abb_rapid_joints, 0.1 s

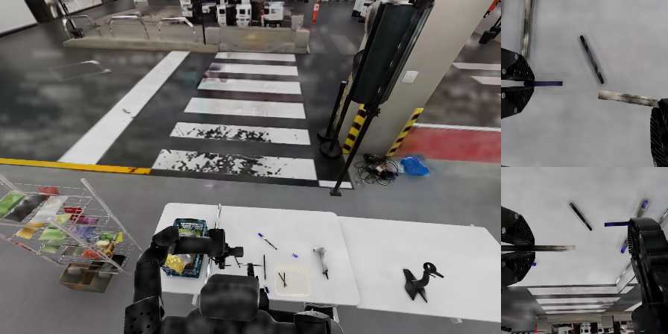R joints -23 -31 88 -114 27 74 -15, 379 -39 106, 85 17 -50, 51 -2 86, 8. L joints -81 26 -112 -94 52 61 -17, 392 122 66, -1 0 -100, -99 -10 1, 6. Camera -56 -59 1377, 70 3 -72, 5 -100 1
T_ROB_R: MoveAbsJ [-23.3,-30.7,88.0,-113.9,27.1,73.5,-15.5], vmax, fine, tool0;
T_ROB_R: g_MoveTo 7.9;
T_ROB_L: MoveAbsJ [-80.9,25.9,-112.4,-93.6,52.3,61.5,-17.3], vmax, fine, tool0;
T_ROB_L: g_MoveTo 6.5;

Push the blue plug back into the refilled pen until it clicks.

T_ROB_R: MoveAbsJ [-23.3,-30.7,88.0,-113.9,27.2,73.5,-15.4], vmax, fine, tool0;
T_ROB_R: g_MoveTo 0.0;
T_ROB_L: MoveAbsJ [-80.4,27.7,-106.2,-96.4,59.2,67.5,-11.2], vmax, fine, tool0;
T_ROB_L: g_MoveTo 0.0;
